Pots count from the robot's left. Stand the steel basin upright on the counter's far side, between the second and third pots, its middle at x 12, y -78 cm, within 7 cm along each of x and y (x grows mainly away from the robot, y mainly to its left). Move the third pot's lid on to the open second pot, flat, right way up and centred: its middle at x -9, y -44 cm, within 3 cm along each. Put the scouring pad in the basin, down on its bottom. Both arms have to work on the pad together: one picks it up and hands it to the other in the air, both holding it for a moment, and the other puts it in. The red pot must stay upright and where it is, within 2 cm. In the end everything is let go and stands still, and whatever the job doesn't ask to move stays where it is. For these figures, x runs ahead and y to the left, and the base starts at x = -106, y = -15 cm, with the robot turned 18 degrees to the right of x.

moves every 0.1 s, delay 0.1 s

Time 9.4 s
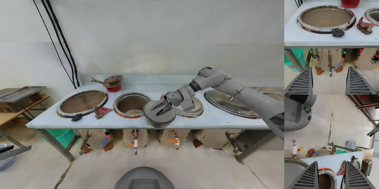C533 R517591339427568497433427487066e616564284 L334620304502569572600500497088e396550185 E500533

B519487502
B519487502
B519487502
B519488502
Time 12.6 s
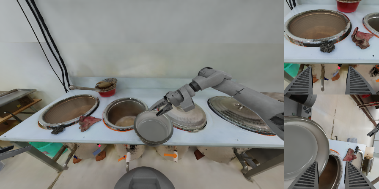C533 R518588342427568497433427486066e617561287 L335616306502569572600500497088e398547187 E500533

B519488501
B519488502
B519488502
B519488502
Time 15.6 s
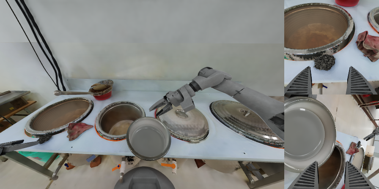C533 R519591341427568497433427486066e618564286 L325631319507576564600499490093e384548207 E500533

L490503515
L495501507
L498500503e498494505
Le498494502
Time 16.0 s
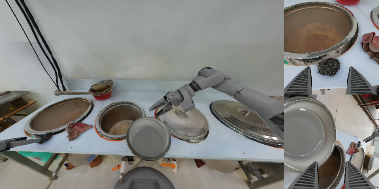C533 R519591341427568497433427486066e618564286 L322632323507576565599500489093e382546214 E500533

L500502499
hold
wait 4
L501503503
L501506504499500500500
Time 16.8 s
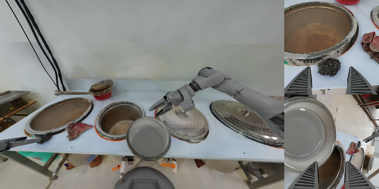C533 R519591341427568497433427486066e618564286 L322633323507577564599500488093e381546215 E500533

L500512509
L499517512499499500500
L499518516
L499517517
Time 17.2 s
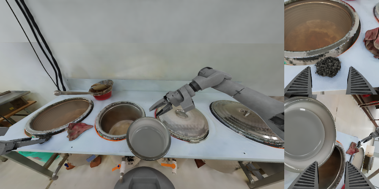C533 R519591341427568497433427486066e618564286 L323639325507578562599500489093e381547218 E500533

L499513516501499501500
L498510514
L500509511
L499506509
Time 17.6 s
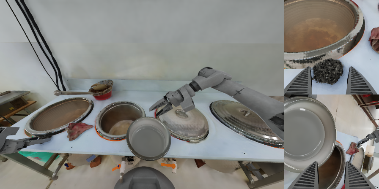C533 R519591341427568497433427486066e618564286 L323647331506578562599500490093e380550223 E500533

L499502507501500500460
L498501505500500500460
L499500503500500500460
L500499501500500500460
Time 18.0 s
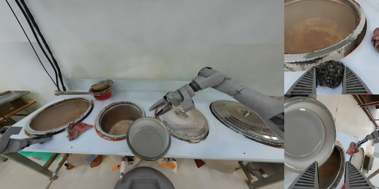C533 R519591341427568497433427486066e618564286 L323648332506578563599500490067e380550226 E500533

L500499500500500500460
L500500500500499500460
hold
hold
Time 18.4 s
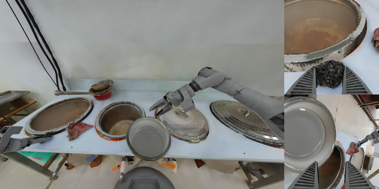C533 R519591341427568497433427486066e618564286 L323648333506578563600501490067e380550225 E500533

L499495500
L499491500
L504482499
Re507488499 L507476498500501499490
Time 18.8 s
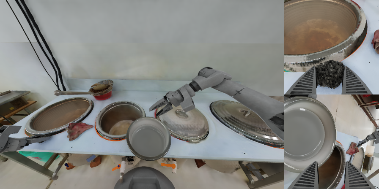C533 R519591341427568497433427486066e619563286 L322643333505577563600501491067e380549223 E500533

Re508486499 L520475493500502498490
R503495504 L530473490500502497490
L546477484500503496490
L555480481500504495490
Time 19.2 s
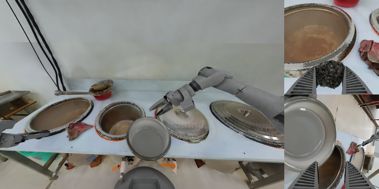C533 R519591341427568497432428486066e620561285 L331632332509576564599498488067e381546215 E500533

L560485480500504494490
L562486482500503494490
Re504492499 L563490486500503494490
Re504493499 L564493490501503494490
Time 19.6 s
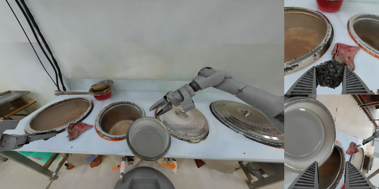C533 R518592340427568496433427486066e620560285 L359623325520574564598489482067e388548200 E500533

R501498502 L565494493501503495490e519517477
L565495495501504495490
L565494497502504495490
L566496497502503495490
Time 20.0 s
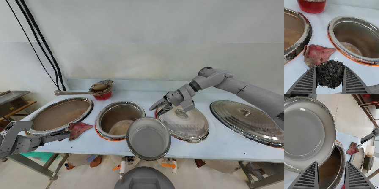C533 R519591341427568497433427486066e621559285 L385621323529571564596483476067e395553192 E500533

L567496497502503494490
L567495497502504494490
L566495497502504495490
L566494497501503495490
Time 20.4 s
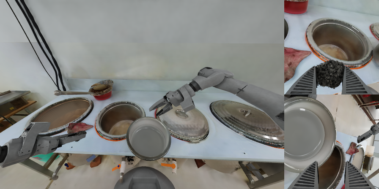C533 R519591341427568497433427486066e621559285 L412619322538566564592476471067e402560187 E500533

L566494497501503494490
L566494498502504494490e513509494
R498502500500501501500 L565494499502504495490e510506495
R496503499 L564495498502504496490
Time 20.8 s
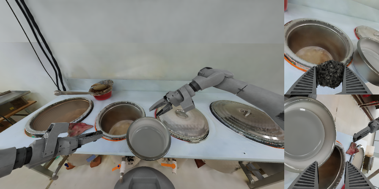C533 R518591341427568497433427486066e621559285 L435617322546562564589469466067e407565186 E500533

R492506498500503503500 L561493503502504495490
R488508498500505506500 L559490509502503495490
R485513494498506507500 L554488517502503496490e490521527
R484516492498506507500 L552486522502503496490e482519535
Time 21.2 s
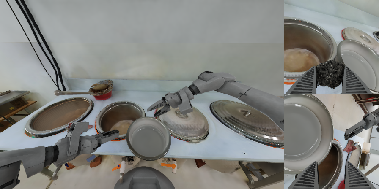C533 R514593340422563502438423488066e623562279 L464614324554557562584462461066e409575192 E500533

R483516492498506508500 L547487524502503497490
R483517492498506508500 L547486525503504496490
R485516493498506507500 L541487524503503497490e483514544
R487514493498506506500 L536488522502502498490e479503541
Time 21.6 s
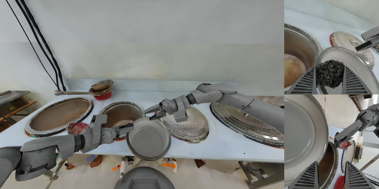C533 R508597339417555507445417492066e624566272 L481610332560552560580458457066e404582205 E500533

R491511495498504504500 L524492516502502499490
R495508497498502503500e496513490 L514493511
R498503500e495511495 L506497506e490493510
R499504498 L502498503e491491504
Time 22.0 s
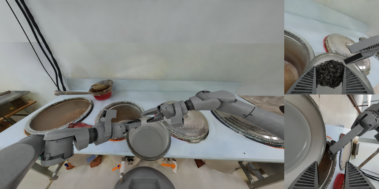C533 R504601337414550511449414496066e625570267 L491607337562550560578458454066e399583216 E500533

hold
L501501498
L502500499
hold
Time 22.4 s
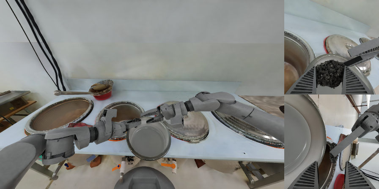C533 R504601337414550510449414497066e624571266 L491607337562550560578458454066e397582217 E500533

hold
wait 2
R496501501
R493502501
R485505502
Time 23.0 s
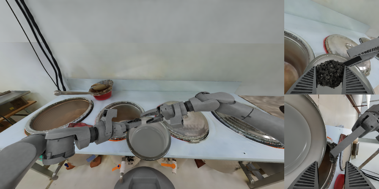C533 R503602337414550510449414497066e623572267 L491607337562550560578458454066e397582217 E500533

R479507503
R474507503
R473507503
R477505503
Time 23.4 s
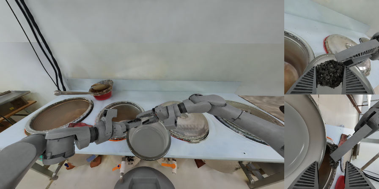C533 R495606338414551510449414497066e619577269 L491607337562550560578458454066e397582217 E500533

R481503502
R488501502501501500460
R493501502501501500460
R496500501500500500460
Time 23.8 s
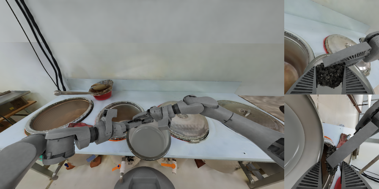C533 R490607339414551511449414496034e615580271 L491607337562550560578458454066e397582217 E500533

R498500500499500500479
R499500500500500500489
R499500500500500500489
R499500500500500500489
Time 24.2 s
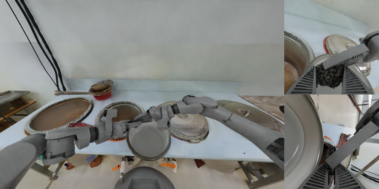C533 R490608339415551511449414496012e615581271 L491607337562550560578458454066e397582217 E500533

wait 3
L500500499500500499521
L500500499500500499521
L497497496500500499519e492488495
L491495495e490483492
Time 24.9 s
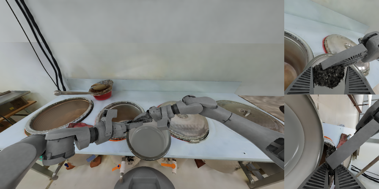C533 R490608339415551511449414497012e615581271 L491606337563549561578457454084e397580215 E500533

R504502498499499498490 L485491485
R507506495499499496490 L480487478
R515513490498497491490 L473488473499500502500
R522519485497495488490 L467488472500499503500e506469455
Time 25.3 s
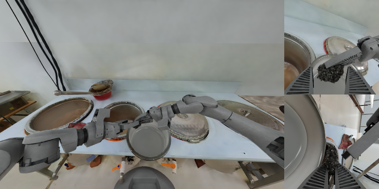C533 R491610337417555509445417497012e615580272 L484601332562549561578458454084e396573207 E500533

R529522484497493484490 L460495476501498506500e514468450
R533526482497493482490 L454502480502496508500
R528527486498494484490 L447508485504495511500
R522529487498495487490 L443511489505494513500e535473452
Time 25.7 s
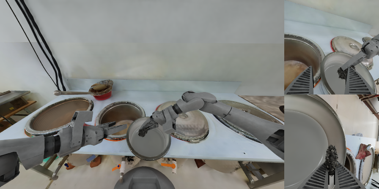C533 R502620330431572499428431496012e617576276 L467597324555551566583469454084e402563189 E500533

R510530491499496492490 L442511490506493513500e533463455
R501532494499498495490 L442512489506494513500
R497533496 L448511490505494511500
R494531496 L454510491504494510500
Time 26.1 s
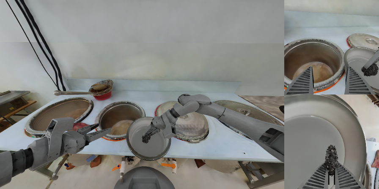C533 R506633327439579495421439494012e614578277 L444600322540553575591490459084e415553173 E500533

R495524496 L466508493502496507500
R496518495 L477506494501497504500
R498511496499499501532 L487504497501499503500
R499507496499499501532 L494503498e498489498
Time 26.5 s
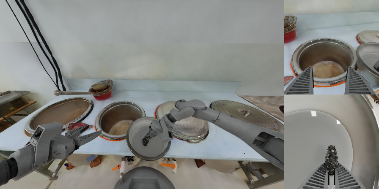C533 R504642327439579495421439494015e612581276 L433601320532553579593500463084e422548168 E500533

R500504498500500500525 L497503498e495490499
R501502498 L498504497
L498503498
L498503498
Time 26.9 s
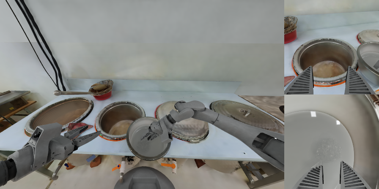C533 R504643326439579495421439494042e611582275 L432602320531553579593500463084e421546168 E500533

L498502499
L498502499
hold
hold
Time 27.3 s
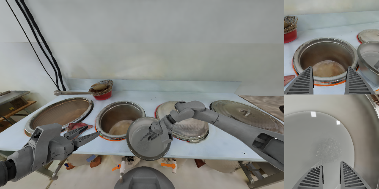C533 R504643326439579495421439494042e612582275 L432602320531553579593500463084e421546168 E500533

R502497500
R504494500
R511486501
R517479502
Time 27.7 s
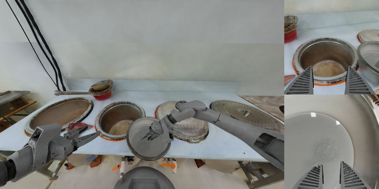C533 R506640326439579495421439495042e614580275 L432602320531553579593500463084e421545168 E500533

R525470503500499499512
R531464503500499499512
R536460506501500499507
R539460506
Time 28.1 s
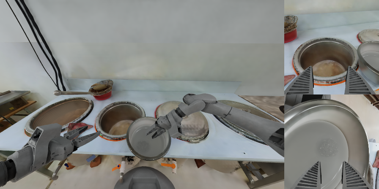C533 R516626326439579494421438495053e620571275 L432602320531553579593500463084e421545168 E500533

R542468507502499496500
R544475509502499494500
R545484511502500493500
R546493511501500491500
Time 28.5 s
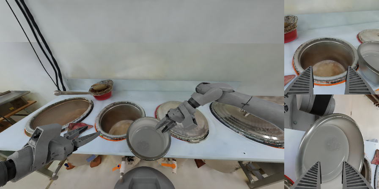C533 R533616329444583495418444494053e626561274 L432602320531553579593500463084e421545168 E500533

R541498509501499491500
R535497510502499493500
R525498506501500495500
R517498504500500496500e504487500
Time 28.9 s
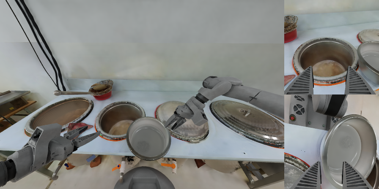C533 R546616332453588495412453493053e627557275 L432602320531553579593500463084e421545168 E500533

R508499502e503490501
R504494507
R502497502
R501499501
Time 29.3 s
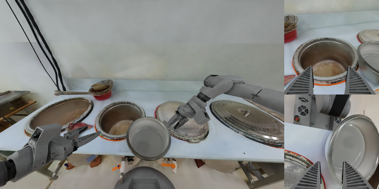C533 R548615332454589495411454493053e628554275 L432602320531553579593500463084e421545168 E500533

hold
hold
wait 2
R499503497
R497506495500501501500
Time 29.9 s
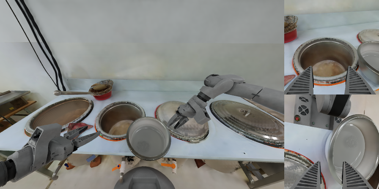C533 R548615332454589495411454492053e628554274 L432602320531553579593500463084e421545168 E500533

R494512491500503501500
R492518488500505500500
R489525487500504500500
R487529488499503500500
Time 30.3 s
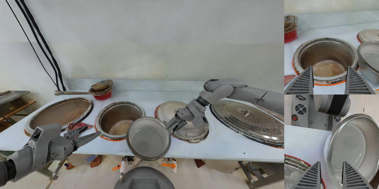C533 R546620330453589498412453495053e630554271 L432602320531553579593500463084e421545168 E500533

R486527492
R486525496
R488519497
R490515497
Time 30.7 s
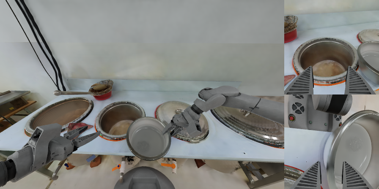C533 R541631328454589498411454497053e629558269 L432602320531553579593500463084e421545168 E500533

R493510498500501500460
R495506498500501500460
R498503499500500500466e497509498
R499502499500500500479e497508499
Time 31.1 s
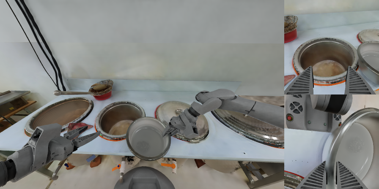C533 R539633328454589499411454497022e628560269 L432602320531553579593500463084e421545168 E500533

R499503496499500500479
R500500500500500500479 B500500500
hold
hold
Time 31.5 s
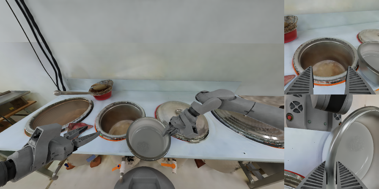C533 R539633328454589499411454497022e628561269 L432602320531553579593500463084e421545168 E500533

hold
R500497500
R500494500
R500485502
R499476504
R497466511500503501490
R497460517500506502490
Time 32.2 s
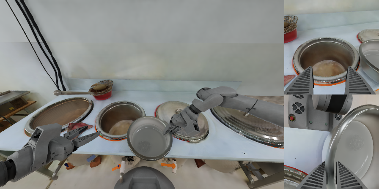C533 R540628329455589499411455498021e628559270 L432602319531553579593500463084e421545168 E500533

R498462528500513501490
R499466534500518501490
R499473542501523501490
R498479547501526501490
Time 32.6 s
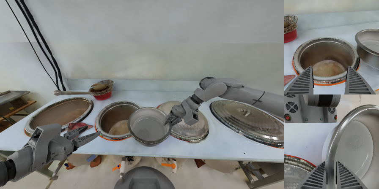C533 R541616341456589509413455519021e628556273 L432602319531553579593500463084e421545168 E500533

R496486552500528501490
R492488555501527502490
R488491557501526502490
R486494556501526502490
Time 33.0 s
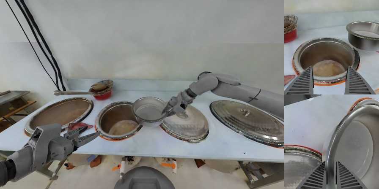C533 R541613363464590525426456551021e624559279 L432602319531553579593500463084e421545168 E500533

R483494557501525502490
R483494558501524502490
R481495556502523502490e469501538
R481496554502521502490e469494537
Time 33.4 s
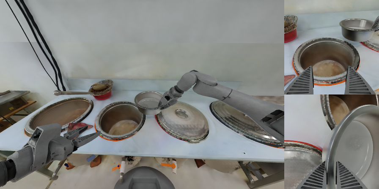C533 R536617383474590534448457574021e612565292 L432602319531553579593500463084e421545168 E500533

R485491556503520501490
R486491558504519501490
R483500547502517501490
R483503544502515501490e465488527
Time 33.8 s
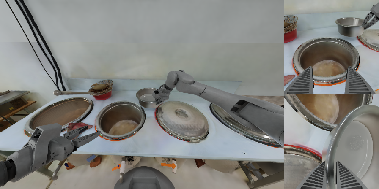C533 R532619403485590541469457585021e599564304 L432602319531553579593500463084e421545168 E500533

R485503541502514501490e468484524
R489497543504513501490
R489498542505512501490
R489507533502510501490
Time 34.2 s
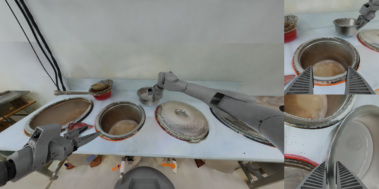C533 R529624415492590543483456588021e587562311 L432602319531553579593500463084e421545168 E500533

R491510524501507501490e473493510
R492509520502505500490e480492507
R496505514503503500490
R498504511503502500490
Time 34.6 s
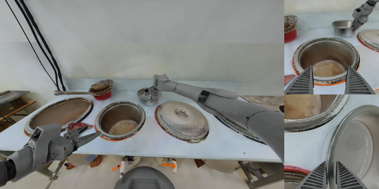C533 R526631423496590544492456589021e576562315 L432602319531553579593500463084e421545168 E500533

R499506505
R499505504
R499504502501500500528
R499503500500500500528
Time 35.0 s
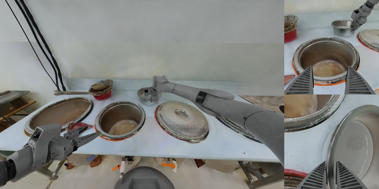C533 R526633425496589546493454589023e575562315 L432602319531553579593500463084e421545168 E500533

R499502499500500500525e503496501
R500501499e504496501
R502496502
R501497501
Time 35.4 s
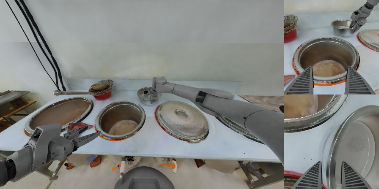C533 R525634424496589545492454589047e575562315 L432602319531553579593500463084e421545168 E500533

hold
hold
R501494497
R501489494
R503478489
